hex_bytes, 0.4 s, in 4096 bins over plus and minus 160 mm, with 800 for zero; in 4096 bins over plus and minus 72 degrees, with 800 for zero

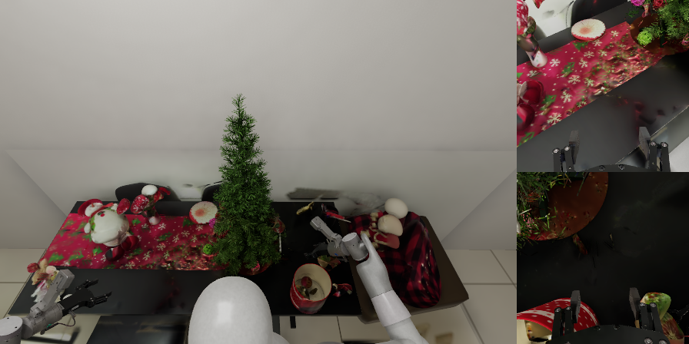R 243 1074 543, -45 82 35, 73 10 68, 58. L -558 947 335, 43 57 70, 85 1 -52, 71. Camera 1238, 0 72 69, 100 0 0

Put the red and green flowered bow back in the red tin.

46AB287837E768D719152800800800800800800000
